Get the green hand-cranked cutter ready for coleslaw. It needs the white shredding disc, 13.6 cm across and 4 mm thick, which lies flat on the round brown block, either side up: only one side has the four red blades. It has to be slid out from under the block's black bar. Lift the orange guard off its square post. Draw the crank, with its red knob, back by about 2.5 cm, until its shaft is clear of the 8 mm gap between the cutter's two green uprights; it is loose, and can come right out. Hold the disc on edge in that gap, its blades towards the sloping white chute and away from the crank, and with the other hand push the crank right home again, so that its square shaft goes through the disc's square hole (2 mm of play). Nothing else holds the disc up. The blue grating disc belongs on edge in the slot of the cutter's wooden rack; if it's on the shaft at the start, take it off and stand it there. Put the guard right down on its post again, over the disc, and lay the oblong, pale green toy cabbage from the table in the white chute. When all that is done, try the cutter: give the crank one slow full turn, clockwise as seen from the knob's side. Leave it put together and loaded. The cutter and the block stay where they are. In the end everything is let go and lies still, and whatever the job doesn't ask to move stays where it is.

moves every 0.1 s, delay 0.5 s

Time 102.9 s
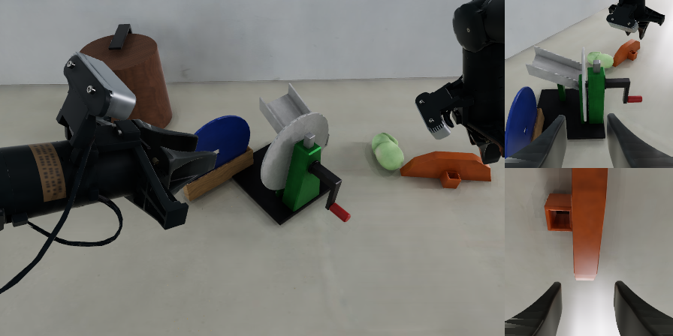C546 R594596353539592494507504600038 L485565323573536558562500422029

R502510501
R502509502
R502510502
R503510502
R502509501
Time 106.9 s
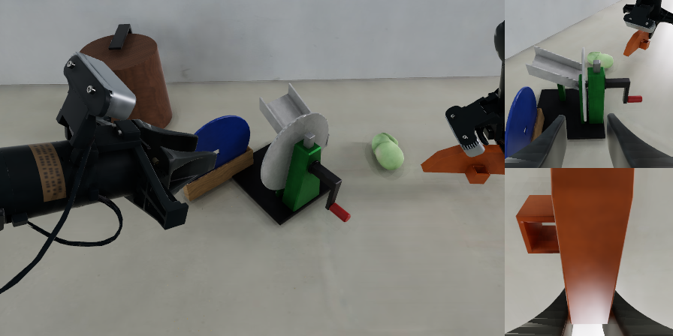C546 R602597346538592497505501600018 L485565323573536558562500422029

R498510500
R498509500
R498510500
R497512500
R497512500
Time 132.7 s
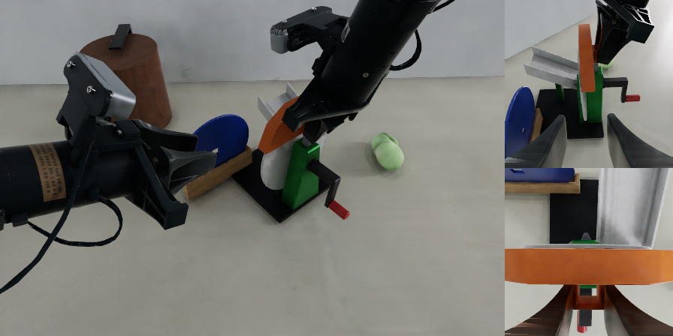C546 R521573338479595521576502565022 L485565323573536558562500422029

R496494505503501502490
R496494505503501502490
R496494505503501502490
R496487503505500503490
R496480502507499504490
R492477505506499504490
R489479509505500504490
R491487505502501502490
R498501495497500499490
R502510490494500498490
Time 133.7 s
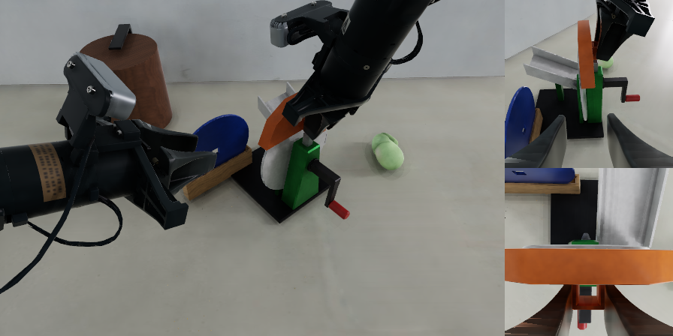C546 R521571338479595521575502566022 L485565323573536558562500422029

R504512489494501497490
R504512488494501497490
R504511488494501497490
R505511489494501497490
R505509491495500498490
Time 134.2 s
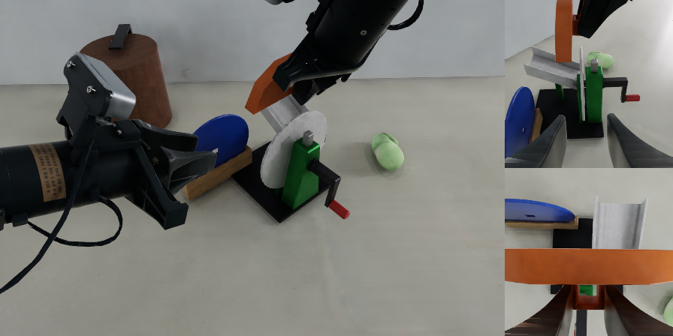C546 R517561344473591532575499567022 L485565323573536558562500422029

R503507495497500498490
R502504498
R501502499
hold
hold
hold
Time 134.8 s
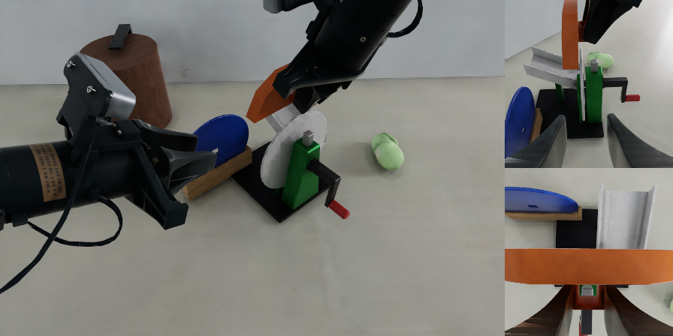C546 R518563341474593528575501566022 L485565323573536558562500422029

hold
R502501499
R503502497499499500490
R504502497
R502502498
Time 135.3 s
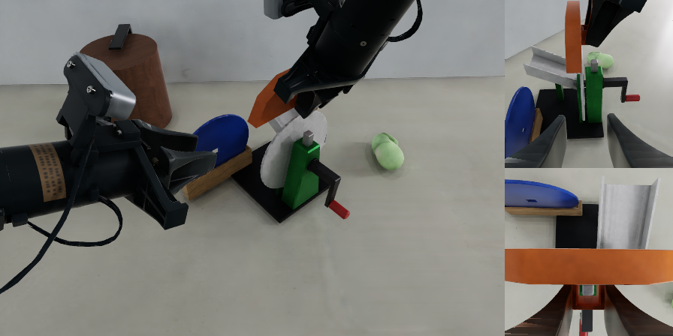C546 R518564341475593527575501566022 L485565323573536558562500422029

R502504499
R501501501
R500498502
R500495503502500502490
R500495503
R500494503
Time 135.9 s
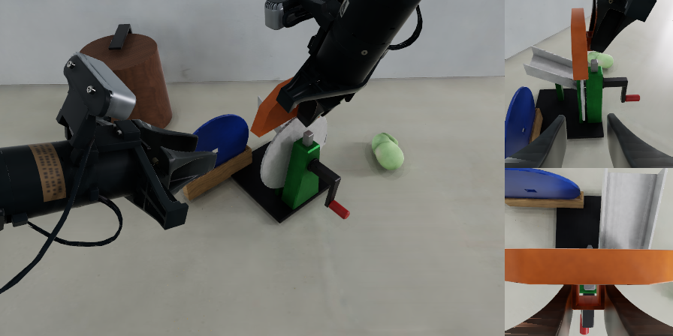C546 R519567339476594524574502567022 L485565323573536558562500422029

R499494503
R499495503
R499496502
R499498501
hold
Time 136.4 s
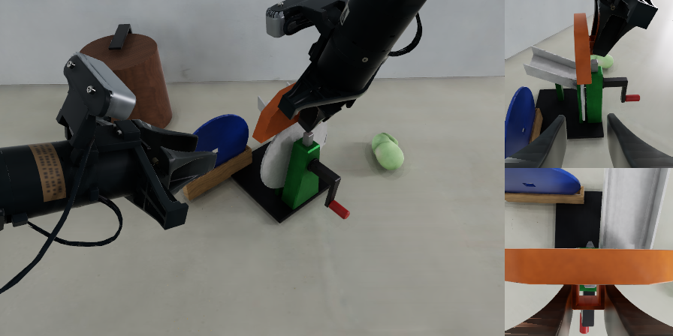C546 R520568339477594524574502567022 L485565323573536558562500422029

hold
hold
hold
R500504500
R501507501
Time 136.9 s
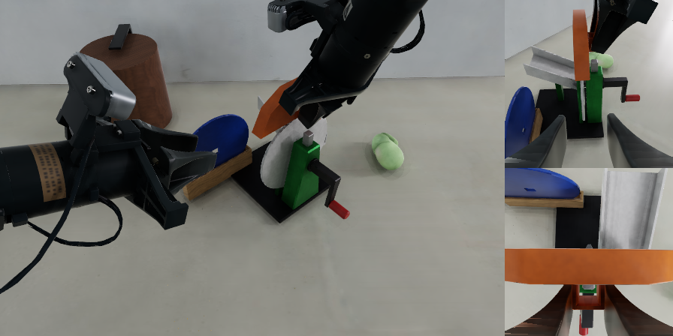C546 R519567339475594525574502567022 L485565323573536558562500422029

R501510500
R501512499
R501513499
R501513499
R501512500
R501509500
R501508499
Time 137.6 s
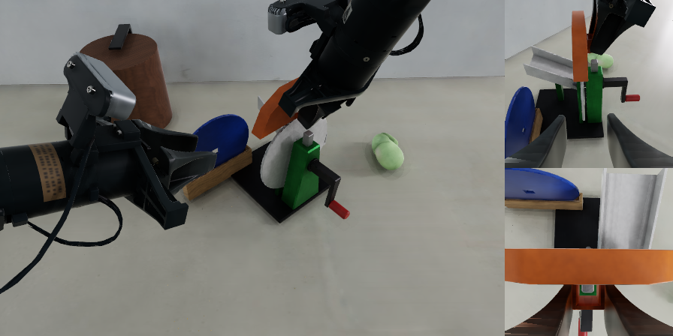C546 R519568340475593526574501567022 L485565323573536558562500422029

R501508499
R501507499
R501507499
R501507499
R501506499
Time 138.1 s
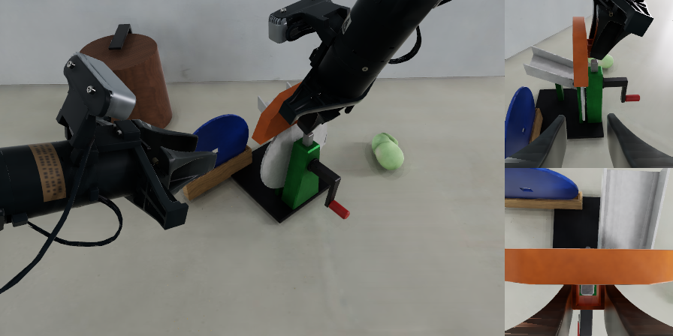C546 R519570340474593527574501567022 L485565323573536558562500422029

R501504499
R500502499
hold
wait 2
R501503499
R501505498499500499490
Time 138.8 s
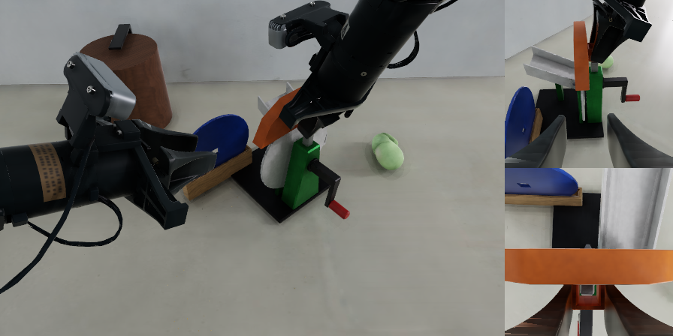C546 R520572340475593525574502567022 L485565323573536558562500422029

R501508498
R500509499
R500508500
R500508500
R499508500
R499508500
R499509501
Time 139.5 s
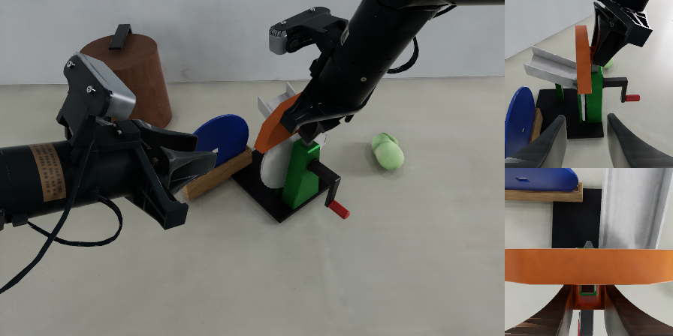C546 R520574339476594525574502567022 L485565323573536558562500422029

R499506501
R499503500
hold
hold
R499501500500499500540
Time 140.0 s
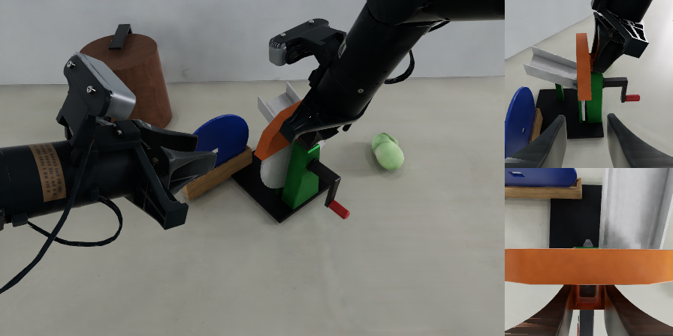C546 R520577339476594525575502567022 L485565323573536558562500422029

R499501500500499500540
R499501500500500500540
R500501499500500499531
R500501499500500499516
R500501499500500499506
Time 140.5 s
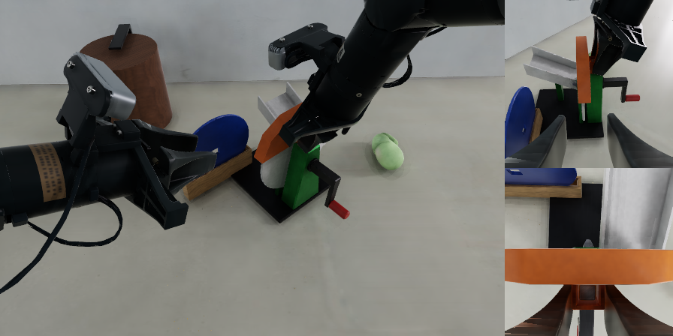C546 R520578339476594524575502567026 L485565323573536558562500422029

hold
hold
hold
hold
hold
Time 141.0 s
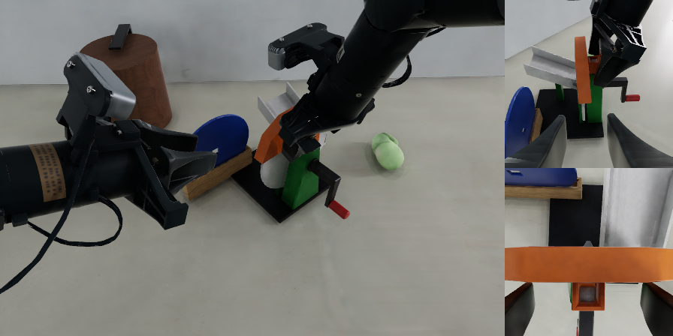C546 R520578340476594525574502567080 L485565323573536558562500422029

R504487497
R507473493
R519469499499503500500
R529468507500507501500
R529476510500507501500
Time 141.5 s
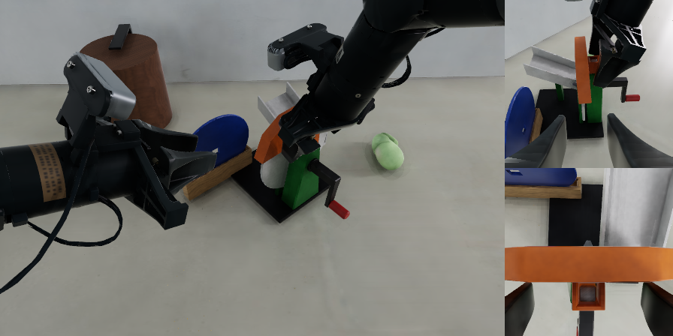C546 R520578339476594525574501567081 L485565323573536558562500422029

R531485514500509501500
R533491517499510500500
R534493519499510501500
R534502520499513501500
R534509521498515501500
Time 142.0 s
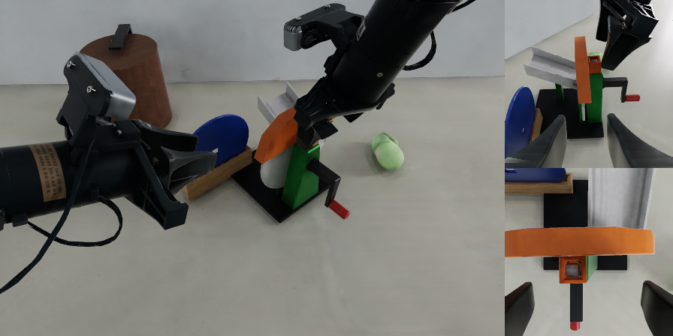C546 R526572339478594524577502564081 L485565323573536558562500422029

R527510519498514501500
R526514520499515501500
R525518521500517501500
R521515519500514500500
R521517518500515500500
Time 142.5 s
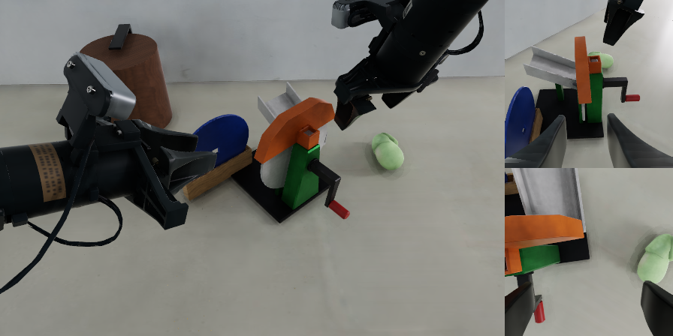C546 R539571346482595525586502551081 L485565323573536558562500422029

R520517517500514500500
R519516517501514500500
R514509513501510500500
R512506512501508500500
R511505512501507500500
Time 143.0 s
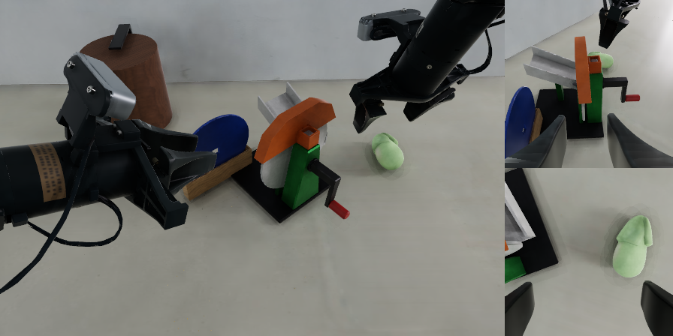C546 R549580351487596524595504532081 L485565323573536558562500422029

R511505512501507500500
R510504511502507500500
R509502510502506500500
R508501510502505500500
R508501509501505500500
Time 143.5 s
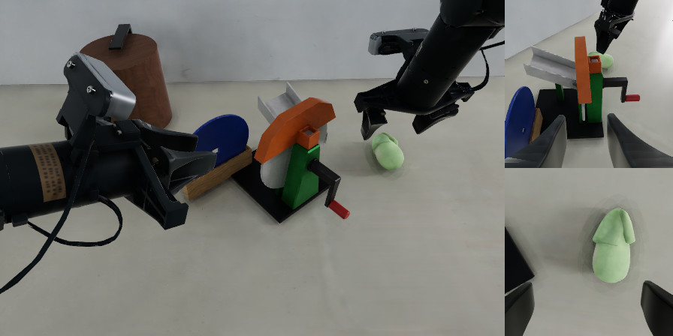C546 R554587355492597523598504517081 L485565323573536558562500422029

R508501509501505500500
R507500509502504500500
R506498507502503500500
R504496507
R503495506
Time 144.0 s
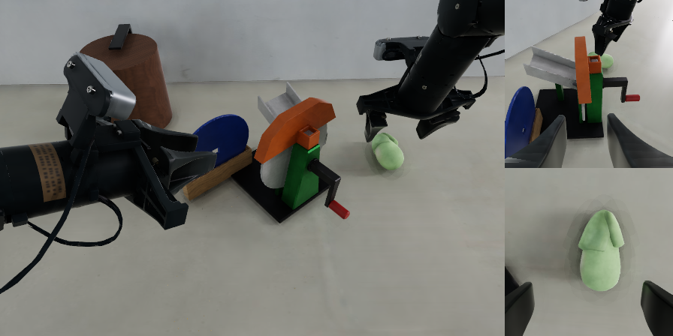C546 R557591357494597523599504509081 L485565323573536558562500422029

R503495506
R503494506
R503494505
R502496504
R501497502
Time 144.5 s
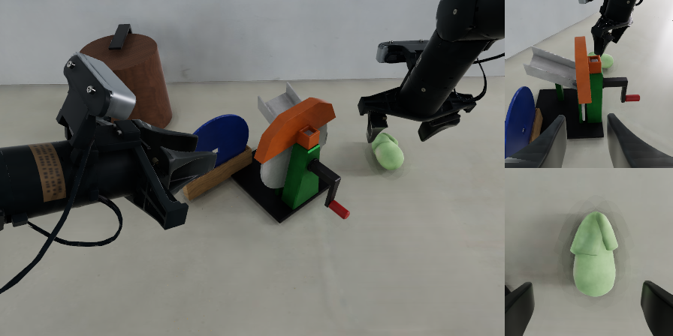C546 R558593357495597523600504506081 L485565323573536558562500422029

R501498501
hold
hold
hold
hold
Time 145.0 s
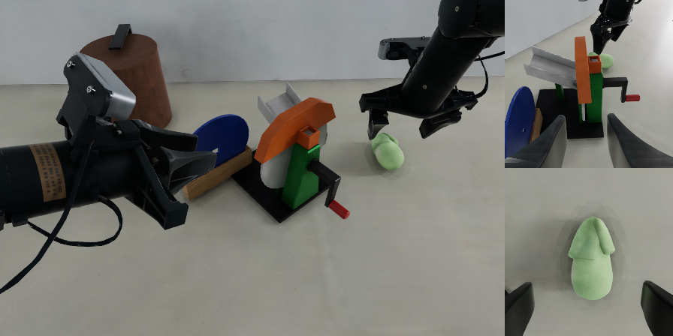C546 R559592359495597524600503505081 L485565323573536558562500422029

R499510506493499500500
R499519510487498499500
R500519507487498499500
R500522501487498499500
R500520500489499499500
R499519501490499499500
R499516499491499499500
R500513497494499500500
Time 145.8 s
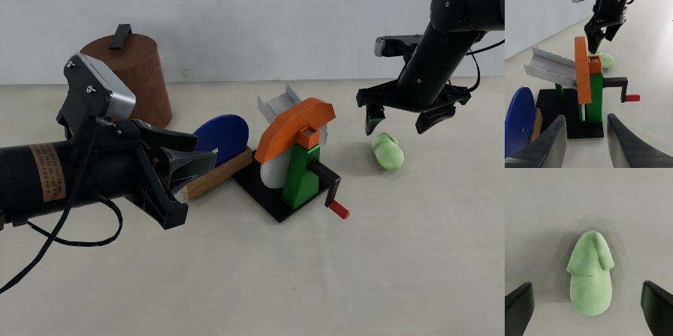C546 R559594363496598519600503505081 L485565323573536558562500422029

R500512496496499500500
R500511496497499500500
R499512496
R499512497
R499511498
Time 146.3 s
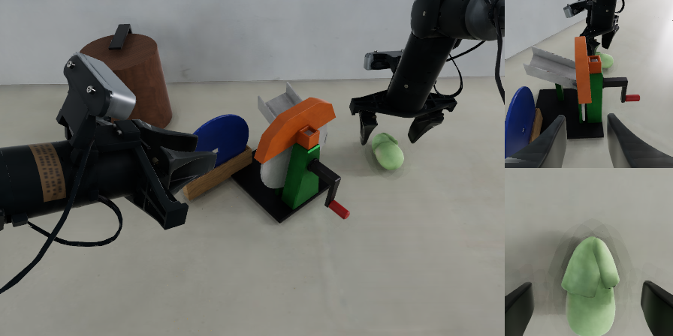C546 R559601365497600508600503505081 L485565323573536558562500422029

R499509497
R499507496
R499506496
R499506496
R499506495
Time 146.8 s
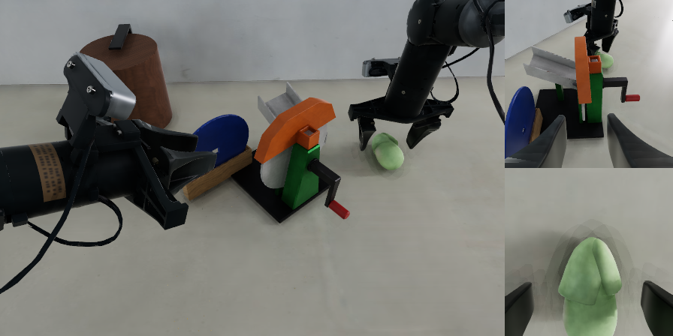C546 R559604365497600506600503505081 L485565323573536558562500422029

R499505496
R499504497
R499502498
hold
hold
hold
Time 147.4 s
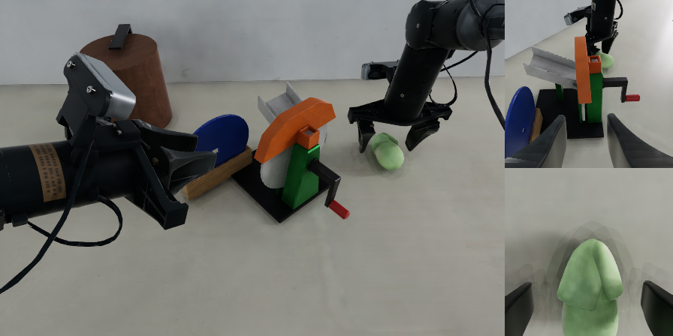C546 R559605365497600505600503506081 L485565323573536558562500422029

hold
R499499501500500500460
R500499500500500500460
R500499500500500500460
R500499500500500500460
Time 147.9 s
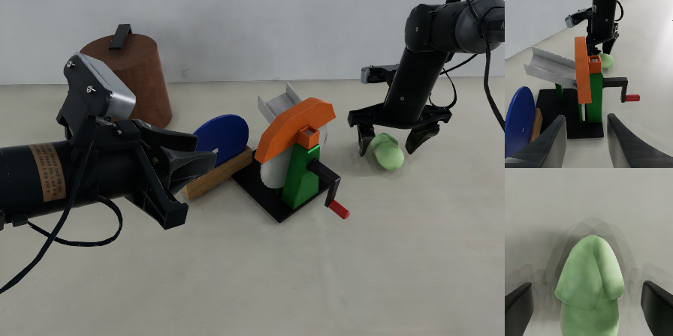C546 R559606364497600504600503506081 L485565323573536558562500422029

R500499500500500500460
R499499500500500500460
R500499500
hold
hold
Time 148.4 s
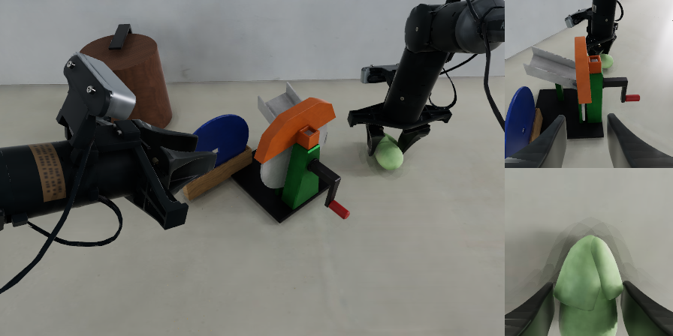C546 R559606364497600504600503506049 L485565323573536558562500422029

hold
R499481501505499500490
R498463501510499501490
R487452508513493502490
R476450516513487503490
R467456520512482503490
R461460522510479503490
R459461521509478503490
R459463520508478503490
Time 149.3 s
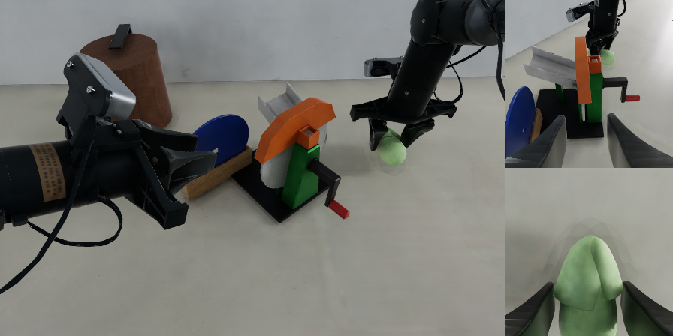C546 R559600364497600509600503507049 L485565323573536558562500422029

R460471513507480502490
R460476507506482502490
R465481503504485502490
R465485495504487502490
R463488489503488502490
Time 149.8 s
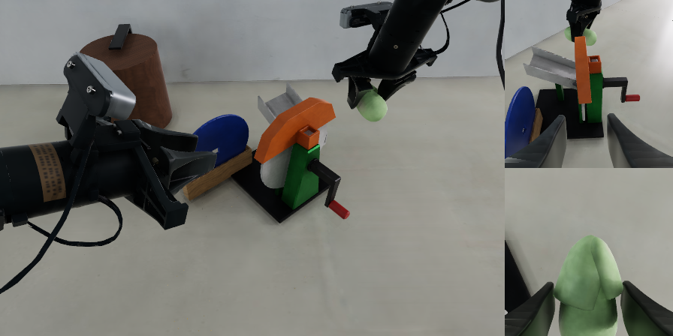C546 R546583373488597523594504533049 L485565323573536558562500422029

R465489487503490502490
R464488484504491502490
R465490482505492502490
R467491483505494502490
R478493490504496502490
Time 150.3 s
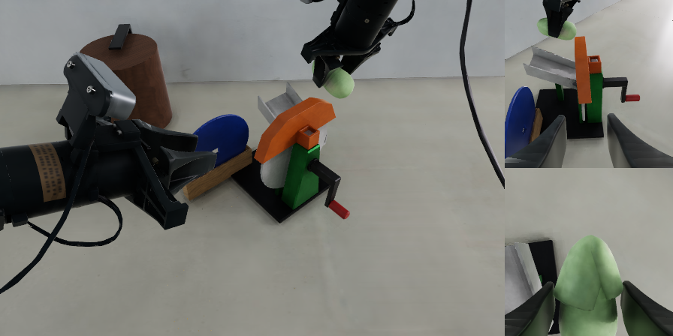C546 R531575375480595526584503555049 L485565323573536558562500422029

R485499493502497501490
R490505495501498500490
R491508495500499499490
R493505497
R496505499
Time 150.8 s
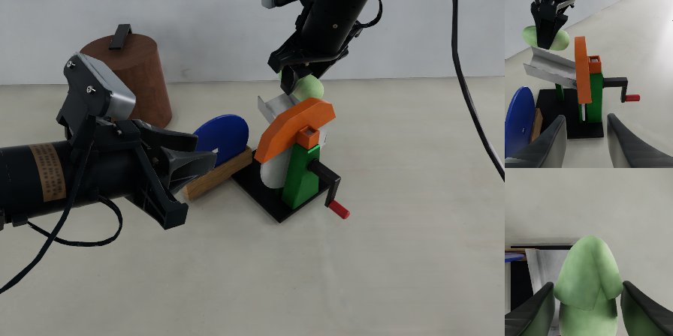C546 R517573367475594526576502565049 L485565323573536558562500422029

R500507501500500499490
R501509502
R502509502500501498490
R502511502
R502511502499501498490
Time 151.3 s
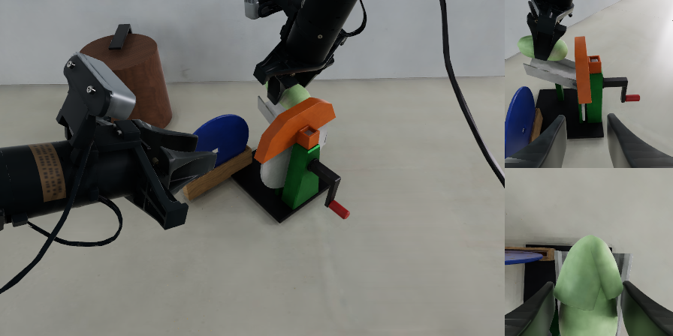C546 R512575364475594524574503567049 L485565323573536558562500422029

R502508502
R501505502
R501501502
R501500502
R501500502
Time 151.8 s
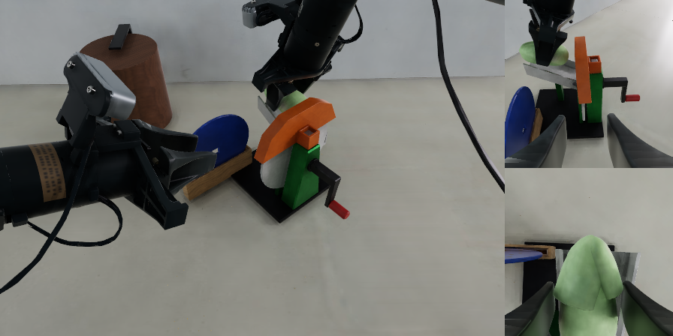C546 R512577364476594523574502568049 L485565323573536558562500422029

R501500502
R501500502
R500500502
hold
hold
R500499502
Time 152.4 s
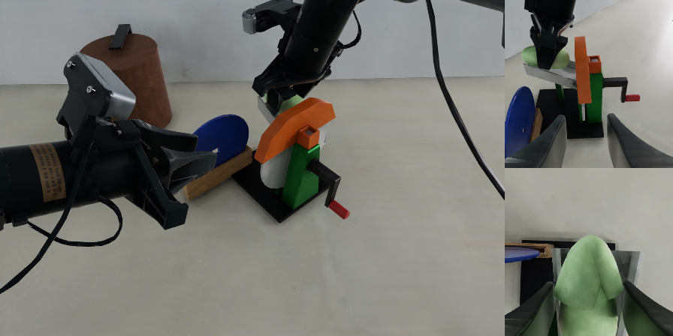C546 R513579364477595522574502567049 L485565323573536558562500422029

hold
hold
hold
hold
R500500500500500500515
R500500500500500500515
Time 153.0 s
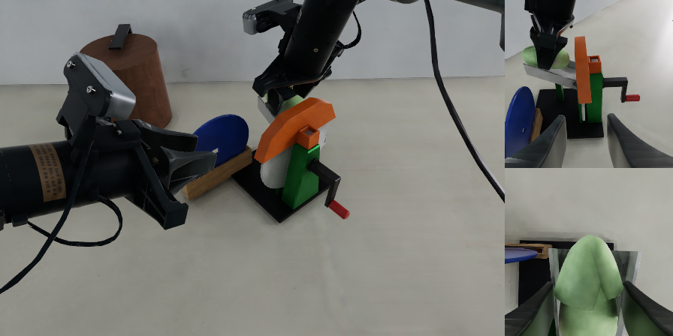C546 R513579364477595522574502567049 L485565323573536558562500422029

R500500500500500500512
hold
hold
hold
hold
hold
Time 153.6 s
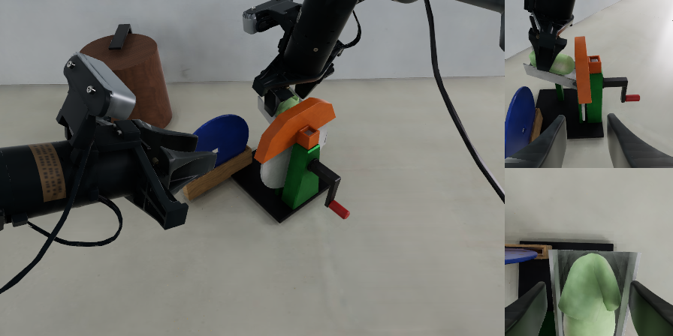C546 R513579364477595522574502567062 L485565323573536558562500422029

hold
R501480498505500504500
R502460497510500508500
R508450484512500510500
R515448472512500511500
R520466464508500509500
R521481462505500506500
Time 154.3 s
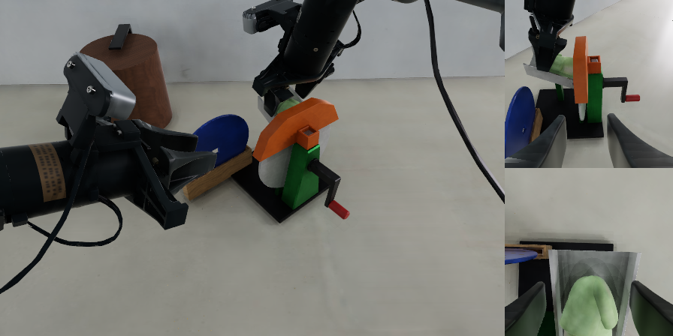C546 R513579364477595523574502567063 L485565323573536558562500422029

R521491462503500504500
R515496472
R514502473
R516508469
R519512463
